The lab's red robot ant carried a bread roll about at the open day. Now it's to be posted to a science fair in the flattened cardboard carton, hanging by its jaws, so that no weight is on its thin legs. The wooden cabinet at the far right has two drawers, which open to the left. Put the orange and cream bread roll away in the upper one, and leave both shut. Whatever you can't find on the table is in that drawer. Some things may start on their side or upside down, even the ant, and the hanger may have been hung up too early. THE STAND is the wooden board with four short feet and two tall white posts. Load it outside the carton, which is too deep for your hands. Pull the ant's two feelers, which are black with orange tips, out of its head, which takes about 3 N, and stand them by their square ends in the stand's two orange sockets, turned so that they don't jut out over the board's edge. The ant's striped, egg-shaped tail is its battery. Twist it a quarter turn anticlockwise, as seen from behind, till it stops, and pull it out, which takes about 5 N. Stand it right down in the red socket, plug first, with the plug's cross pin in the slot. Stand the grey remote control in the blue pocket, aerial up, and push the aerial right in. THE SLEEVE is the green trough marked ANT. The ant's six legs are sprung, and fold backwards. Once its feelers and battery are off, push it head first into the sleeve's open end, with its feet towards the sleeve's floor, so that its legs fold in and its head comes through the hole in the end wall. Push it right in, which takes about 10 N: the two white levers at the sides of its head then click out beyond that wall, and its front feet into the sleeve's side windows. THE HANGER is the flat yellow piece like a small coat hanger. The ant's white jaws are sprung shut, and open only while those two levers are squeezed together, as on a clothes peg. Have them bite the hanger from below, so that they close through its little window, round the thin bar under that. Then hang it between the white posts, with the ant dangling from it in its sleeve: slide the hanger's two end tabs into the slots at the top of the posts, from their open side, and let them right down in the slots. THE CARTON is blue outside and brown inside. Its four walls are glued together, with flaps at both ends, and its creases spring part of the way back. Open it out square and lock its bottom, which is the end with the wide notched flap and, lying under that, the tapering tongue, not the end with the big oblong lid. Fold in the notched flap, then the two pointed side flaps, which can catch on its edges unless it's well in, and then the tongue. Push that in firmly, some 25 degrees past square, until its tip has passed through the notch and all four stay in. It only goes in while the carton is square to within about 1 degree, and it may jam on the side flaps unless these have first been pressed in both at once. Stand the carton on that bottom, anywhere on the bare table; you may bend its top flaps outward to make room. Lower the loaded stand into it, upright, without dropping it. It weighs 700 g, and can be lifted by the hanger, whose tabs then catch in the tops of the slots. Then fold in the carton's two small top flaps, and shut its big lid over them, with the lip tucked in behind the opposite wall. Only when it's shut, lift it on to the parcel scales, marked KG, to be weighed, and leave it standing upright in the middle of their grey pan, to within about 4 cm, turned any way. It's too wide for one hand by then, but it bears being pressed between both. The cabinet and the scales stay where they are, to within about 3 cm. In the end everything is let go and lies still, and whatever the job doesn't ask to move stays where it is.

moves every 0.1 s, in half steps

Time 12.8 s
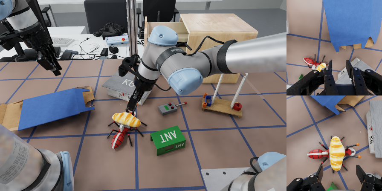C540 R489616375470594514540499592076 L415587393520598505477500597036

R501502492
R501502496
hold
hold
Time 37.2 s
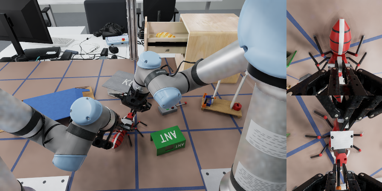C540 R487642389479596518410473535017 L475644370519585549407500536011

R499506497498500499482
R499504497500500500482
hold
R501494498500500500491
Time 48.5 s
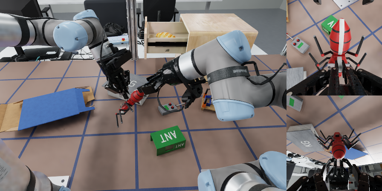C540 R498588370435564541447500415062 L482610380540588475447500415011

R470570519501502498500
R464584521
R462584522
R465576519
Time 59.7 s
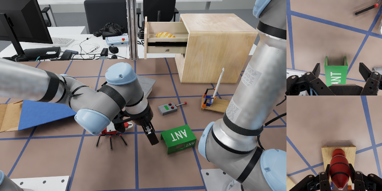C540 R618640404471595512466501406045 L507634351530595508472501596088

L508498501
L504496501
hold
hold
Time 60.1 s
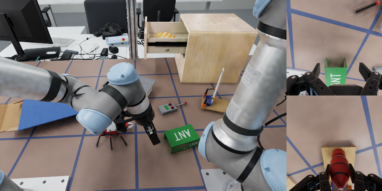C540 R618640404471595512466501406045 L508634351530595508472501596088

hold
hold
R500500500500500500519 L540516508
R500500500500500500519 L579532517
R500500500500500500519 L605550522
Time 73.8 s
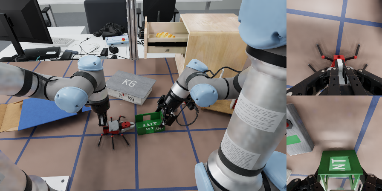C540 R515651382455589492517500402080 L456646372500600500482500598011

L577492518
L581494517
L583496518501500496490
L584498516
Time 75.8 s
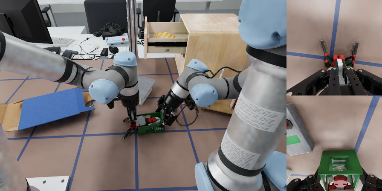C540 R515651382455589492517500402080 L486645377503600500482501598011

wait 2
L513500505499500502490
L529500509499502504490
L547500511
L562500512
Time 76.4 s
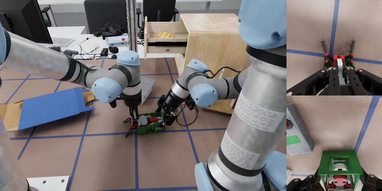C540 R515651382455589492517500402080 L489645378502600500483501599011

L572500514
L578500514
L574500513
L571500511
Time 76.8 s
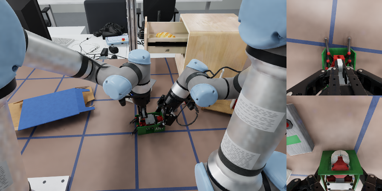C540 R515651382455589492517500402080 L497645380501600499483501599011

L560502510501500503490
L550502508
L542502507
L536500507
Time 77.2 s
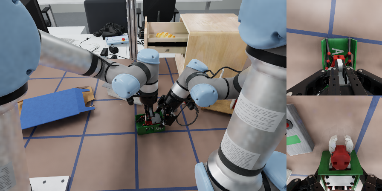C540 R515651382455589492517500402080 L504645381501600500483500599011

L524500505
L516500504
L508500501
L504500501
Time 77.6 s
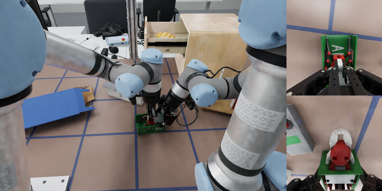C540 R515651382455589492517500402080 L506645381500600500483500599011

hold
hold
hold
R499500497500498500514 L502500501500500500519
R499500497500498500509 L502500501500500500519
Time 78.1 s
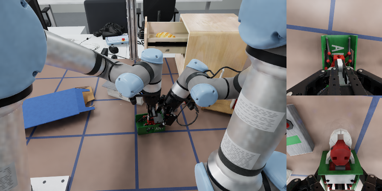C540 R515651382455589492517500401080 L506645382500600500483500599011

R499500497500498500509 L502500501500500500519
R499500497500500500509 L502500501500500500519
R518452503500500500509 L500448500500500500515
R537406509498502499500 L496396499
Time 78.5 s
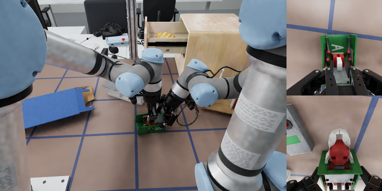C540 R515650382455589491518499402088 L507643382500600500483500599030

R540360513494512498500 L491348501
R539328516491520497500 L487314501
R533350521479544494482 L452318514
R529378526467564490482 L418330525500502500500
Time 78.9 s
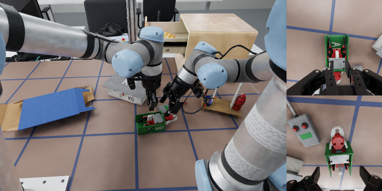C540 R520633384455589491509495401088 L505624382500600500483500599030

R529416532457586488482 L378350536
R531444537448602485490 L352366543
R533464544442616483493 L333376549500504500500
R536478547437626481500 L324384550
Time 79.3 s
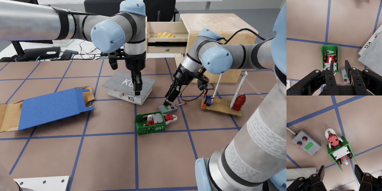C540 R524625388457590491469475408070 L489607387500600500484500599030

R537490550433632479500 L319386552
R538498553430636481500 L317388551500504500500
R537506554429638480500 L359414540
R537512554429640480500 L403442526
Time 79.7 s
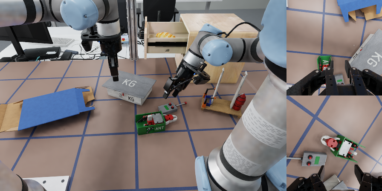C540 R528624394458590488425459449070 L468594394500600500486500599030

R537520554429640480500 L444466513
R537526554429640478500 L472482507
R537534554429640478500 L486492503
R537542554429640478500 L493496502
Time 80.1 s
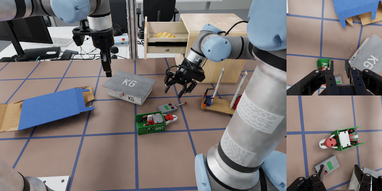C540 R532627400459590486409459504070 L464591395500600500486500599030

R538548553429640480500 L496498500
R540552553429640480500
R539554555429640480500
R537554554429640480500
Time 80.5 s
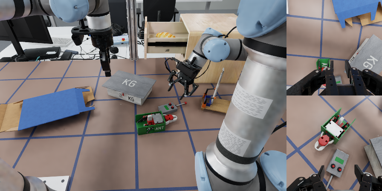C540 R537633407457589483432481570070 L463591395500600500486500599030

R529542543446606484500
R519528528464574489500
R511516517479542494500
R505508510491522497500
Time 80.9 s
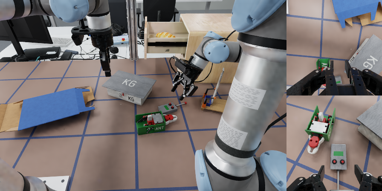C540 R540638411456588483461499592070 L463591395500600500486500599030

R502504505496510499500
hold
hold
hold
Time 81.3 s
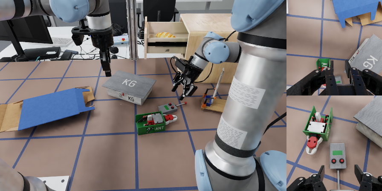C540 R540638412456588483465500593070 L463591395500600500486500599030

hold
hold
hold
R493542495
R486584491
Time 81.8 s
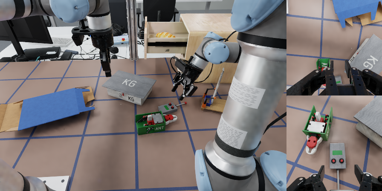C540 R540639412456588483464500593070 L463591395500600500486500599030

R485600490
R485602490
R486592491
R488584493
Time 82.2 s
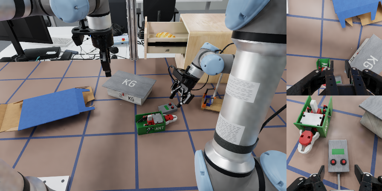C540 R538651411456588483464500593070 L463591395500600500486500599030

R491562495
R493542495
R497524497
R498512499
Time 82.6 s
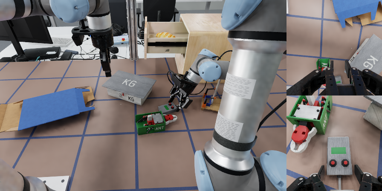C540 R537657410456588483464500593070 L463591395500600500486500599030

R498504499500502500460
R500498500500502500460
R500496500500502500460
R500494500
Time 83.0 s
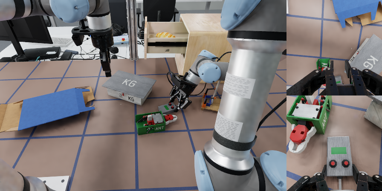C540 R537658410456588483465500594056 L463591395500600500486500599030

R500494500500500500460
R502494501500500500460
R502496501500500500460
R501498503500500500460
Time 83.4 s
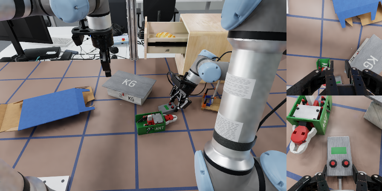C540 R537658410456588483465500594055 L463591395500600500486500599030

hold
hold
hold
hold
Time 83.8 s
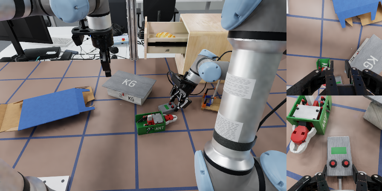C540 R537657410456588483465500594055 L463591395500600500486500599030

hold
R500450500
R502396501
R516360504500506483490
R530338507501510468490
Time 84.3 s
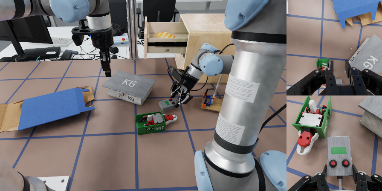C540 R538648411457589484465501594055 L463591395500600500486500599030

R548350509501518445490
R562364512500524430490
R578380514500530413490
R587390517503534401490
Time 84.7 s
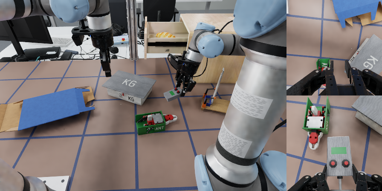C540 R545632412481597486475509596055 L463591395500600500486500599030

R596400518502538390490
R601404520504538384490
R601414520504538384490
R601424522504538386490
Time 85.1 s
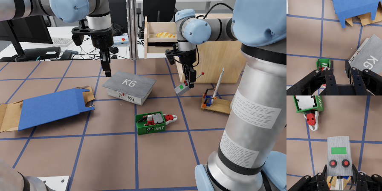C540 R557621414525596485497516599055 L463591395500600500486500599030

R599432522504538386490
R598438524504536386490
R595450520502534392490
R591458519502532396490
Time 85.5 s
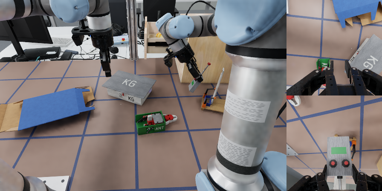C540 R568614416559578479518513598055 L463591395500600500486500599030

R582484513502526413490
R576508509501520428490
R565540503501514451490
R559568496501508468490
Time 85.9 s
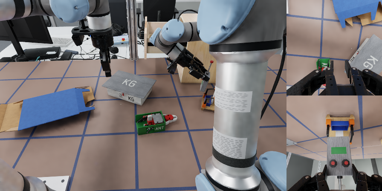C540 R579614417580552471532503595055 L463591395500600500486500599030

R555588490500504483490
R553600483499502491490
R540580485
R528556489
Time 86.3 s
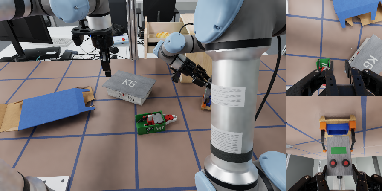C540 R584623416583548470534501594055 L463591395500600500486500599030

R515532493
R508518495
R503510497
R501506496
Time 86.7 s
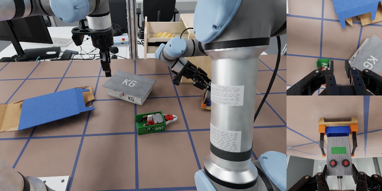C540 R586627416583548470534501594055 L463591395500600500486500599030

R501504498
hold
hold
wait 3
R501500498500502494490
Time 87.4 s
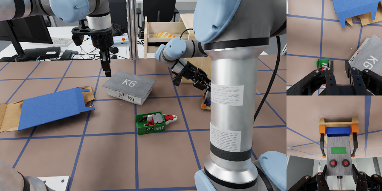C540 R586628415583547470534501594055 L463591395500600500486500599030

R503502499500504489490
R503508499500504489490
R500514500501502492490
R500520500
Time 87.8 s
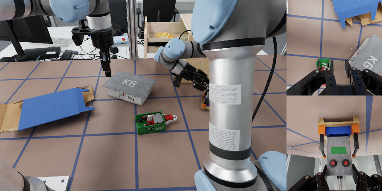C540 R587629415584544468535500594055 L463591395500600500486500599030

R499524502
R499528502
R500532500
R500526500
